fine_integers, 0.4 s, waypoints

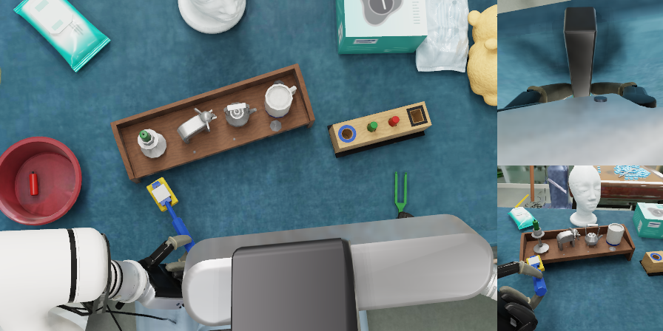R 228 -329 16, 59 -10 -80, 19 98 1, 17, tips -6 79 129, -6 122 136, -13 89 82, -31 89 77, -50 95 73. L 236 81 163, 67 -68 -30, -50 -10 -86, 17, tips -6 74 127, -5 117 135, 6 83 82, 24 84 76, 43 90 74. Camera 210 -16 1111, 15 -2 -99, -12 -99 0
22777,-32857,1574,2382,24918,-651,1674,-596,7909,12904,-581,12204,13571,-1350,8860,8247,-3090,8904,7708,-4957,9474,7349,23625,8084,16285,-13621,19613,-17224,1728,-597,7408,12750,-465,11705,13516,634,8340,8158,2430,8412,7638,4299,8995,7406

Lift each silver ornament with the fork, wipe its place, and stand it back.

22691,-32940,1602,2320,24854,-644,0,-597,7879,12914,-581,12187,13565,-1350,8860,8250,-3090,8904,7708,-4957,9474,7348,23617,8061,16288,-13619,19621,-17224,0,-601,7322,12780,-464,11618,13484,634,8340,8158,2432,8411,7646,4297,8995,7401
